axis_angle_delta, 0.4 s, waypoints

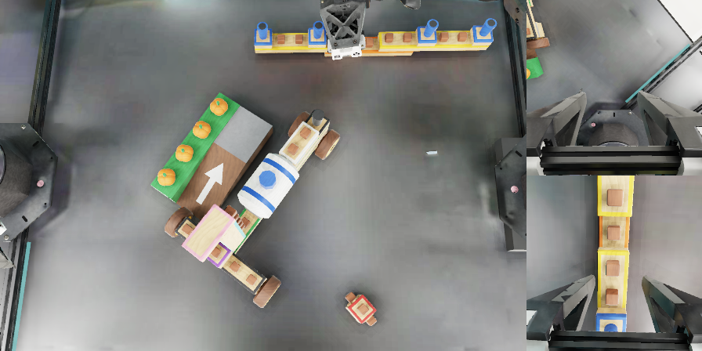R 270 -125 49, -1 -21 -98, -100 -4 2, 47. L -165 297 291, -15 -15 -98, -72 70 0, 50. Camera -167 -22 774, 25 5 -97, 3 -100 -4

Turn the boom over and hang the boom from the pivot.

right position: 0.8 -4.6 0.5; rotation: 0.99 -0.06 -0.16 12.0; gripper: 5.0
left position: 0.0 0.0 0.0; rotation: 0.06 -0.09 0.99 0.1; gripper: 5.0
